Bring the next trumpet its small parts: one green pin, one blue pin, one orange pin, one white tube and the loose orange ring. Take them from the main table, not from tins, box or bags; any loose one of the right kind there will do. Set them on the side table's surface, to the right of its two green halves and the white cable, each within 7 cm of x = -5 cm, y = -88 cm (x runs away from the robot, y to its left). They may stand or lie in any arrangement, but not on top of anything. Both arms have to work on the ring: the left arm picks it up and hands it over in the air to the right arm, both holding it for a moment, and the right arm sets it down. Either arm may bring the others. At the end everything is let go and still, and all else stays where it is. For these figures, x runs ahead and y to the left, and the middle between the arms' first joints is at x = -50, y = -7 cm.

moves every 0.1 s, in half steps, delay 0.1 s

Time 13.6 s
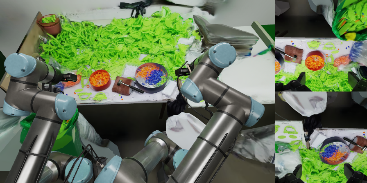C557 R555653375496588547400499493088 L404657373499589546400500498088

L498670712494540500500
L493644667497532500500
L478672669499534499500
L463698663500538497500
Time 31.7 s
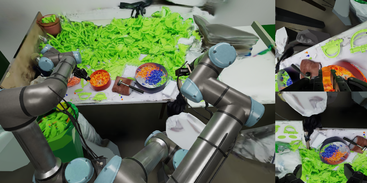C557 R555653375496588547400499493088 L406720420563576483428565523020

L553436464446476475490
L555436462446476475490
L555438462446476475490
L543452473459482483490
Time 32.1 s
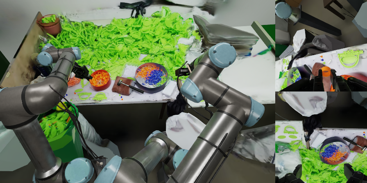C557 R555653375496588547400499493088 L413713415572564473434575500020

L528466483471488488490
L516480491483492493490
L507488496492496497490
L503492500
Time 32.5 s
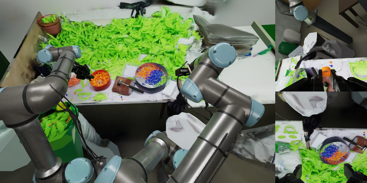C557 R555653375496588547400499493088 L417708412578555469439578485020

L500494500
L499496501
hold
hold
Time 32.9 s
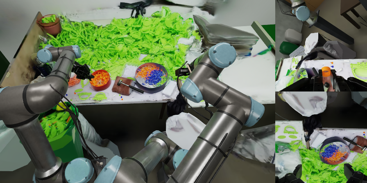C557 R555653375496588547400499493088 L417708412578554469439578484020

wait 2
R498500504
R499500517501498501500
R495502537505498503500
R491504562510496505500
R480508589512492508500
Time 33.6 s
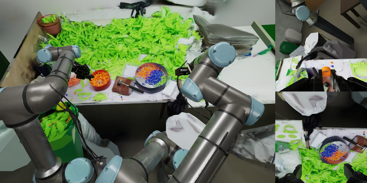C557 R554653377495588548400498493088 L417708412578555470439578484020

R469514616516490510500
R453520637519488513500
R432528656519486515500
R409536669522482518500
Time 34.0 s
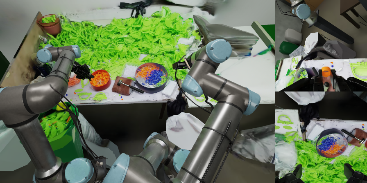C557 R551655390490584553401495489088 L417708412578555469439578484020

R381544677523480523500
R353554678523478525500
R322564670524474530500
R293576659521472532500
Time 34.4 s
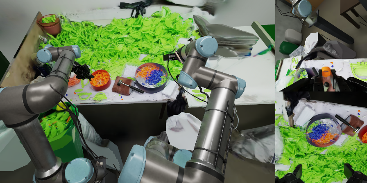C557 R539659411479578560403489481088 L417708412578555469439578484020

R331562614515478526500
R310570599514476528500
R290578579512474529500
R256590566512470535500
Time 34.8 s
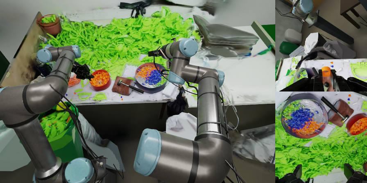C557 R517667427464569562407479469088 L417708412578555469439578484020

R300574546508476527500
R282582525507472529500
R269588501505470530500
R246598479505468533500
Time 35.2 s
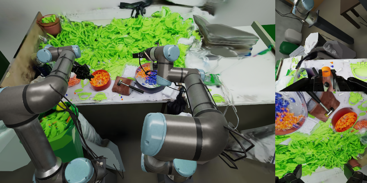C557 R491676434449561560414469458088 L417708412578555469439578484020

R299580475503474527500
R293584453501472528500
R296586435500472527500
R288592415498468528500
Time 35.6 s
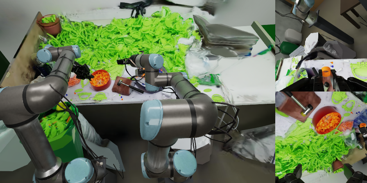C557 R464687431435553554424460448088 L417708412578554469439578484020

R290594398497468527500
R303590389496468525500
R327582386494472524500
R355572393494474521500
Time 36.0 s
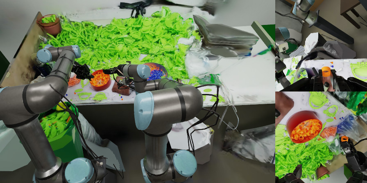C557 R439697421423545545437452439088 L417708412578554469439578484020

R387558408495480515500
R421544431496484511500
R449528454498490507500
R472518474498494504500
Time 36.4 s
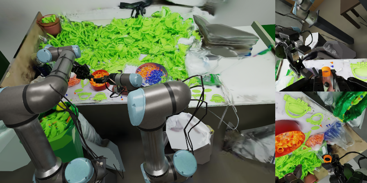C557 R424705410416540536446447435088 L417708412578554469439578484020

R485510486
R493506493
R496504496
hold
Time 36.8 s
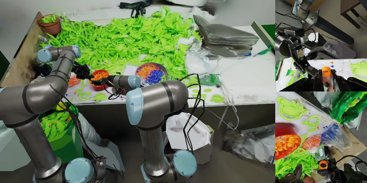C557 R422706407415539535448446434088 L417708412578554469439578484020

hold
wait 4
R496500504500500500460
R491502505500500500460
R487504506500500500460
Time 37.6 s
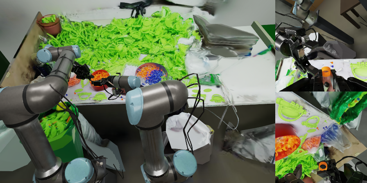C557 R421706407415539534448445434088 L417708412578555469439578484020

R485504508
R485504508500500500463
R485504508500500500477
R485502508500500500489
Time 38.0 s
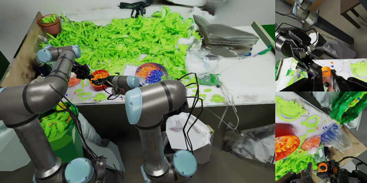C557 R420707408415539534448445434048 L417708412578555469439578484020

R487502506500500500489
R490502506
R491502505
R493502507
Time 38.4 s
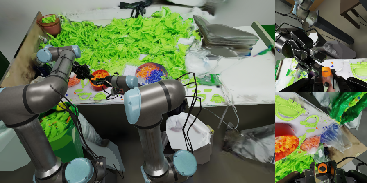C557 R418707408415539534448445434037 L417708412578555469439578484020

R493502507
R493502507
R493502504
R493502504
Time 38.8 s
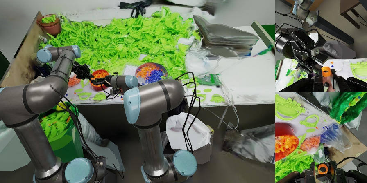C557 R417708409415539534448445434037 L417708412578555469439578484020

R493502504
R493502504
R494502505
R494502505
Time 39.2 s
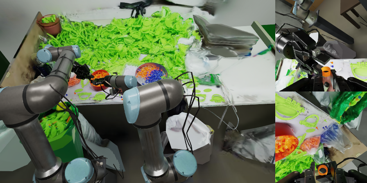C557 R416708409415539534448445434037 L417708412578555469439578484020

R493502507
R494502505
R496500504501502499464
R497500503501502499464
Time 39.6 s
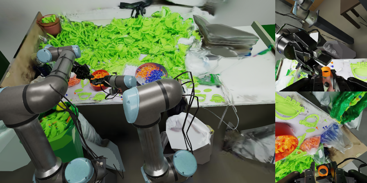C557 R415709409415539534448445434037 L417708412578555469439578484020

R497500503501502499464
hold
R500498503501500501478
R500498503501500501480
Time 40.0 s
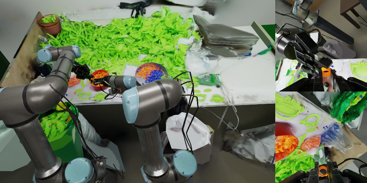C557 R415709409415540535448446434020 L417708412578555469439578484020

R500498503500500500480
R501498501500500500480
hold
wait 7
L501500499500500500520
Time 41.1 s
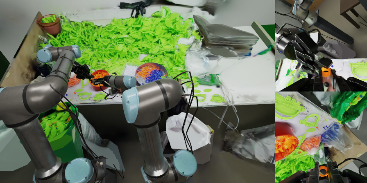C557 R415709409415540535448446434020 L417708412578555469439578484020

L501500499500500500520
L501500499500500500520
L501500499500500500520
L501500499500500500517
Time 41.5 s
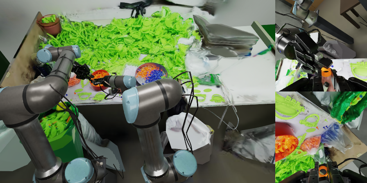C557 R415709409415540535448445434020 L417708412578555469439578484031

hold
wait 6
L494492502
L487486506
R501496499 L480476507
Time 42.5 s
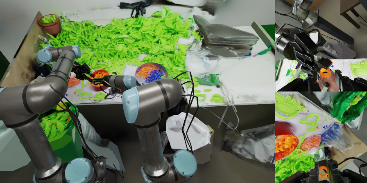C557 R415709410415540535448446434020 L417708412578555469439578484040

R506492495 L471472510
R509488492 L467470508
R509488492 L471474507
R516476485491510502490 L463466506500500503500
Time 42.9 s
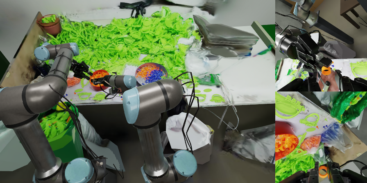C557 R416708409415540535448446434020 L415704413578555470439578484040

R524464479483518507490 L453458507500500506500
R534452472474528510490 L444448506499500508500
R543442467470534511490 L437442505499500511500
R548436463467538511490 L435438502498500513500
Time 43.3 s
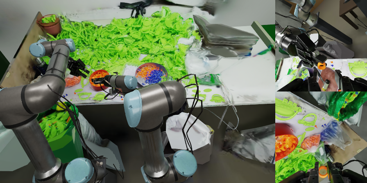C557 R418704407417540538445441441020 L410699414577556470438577484040

R551432461464538511490 L432436499499500514500
R552430459464540511490 L432434496499500514500
R552430459462540512490 L431434494499500514500
R554430458462540512490 L431434491499500514500
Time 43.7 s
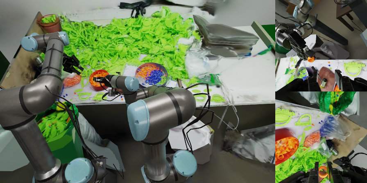C557 R424696403421542545440431459020 L402691414574560469434573484040

R554430458462540512490 L430436490496500514500
R554430458462540512490 L430436487496500514500
R554432458464540511490 L431436486496500514500
R540448467473530508490 L447452488498500510500
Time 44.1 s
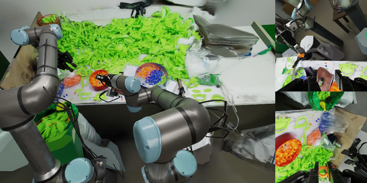C557 R431687398427546551438424481020 L394682413570564469429569484040

R527466476481520506490 L464468492498500507500
R515482487490512504490 L478484496
R506492492494506502490 L487494498
R502498496 L492500499
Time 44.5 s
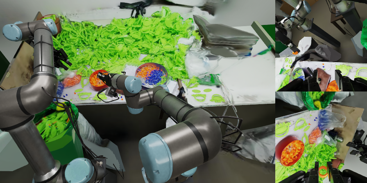C557 R435682395431549554439421495020 L389677412568567469427566483040

L494502500
L496502501
hold
hold
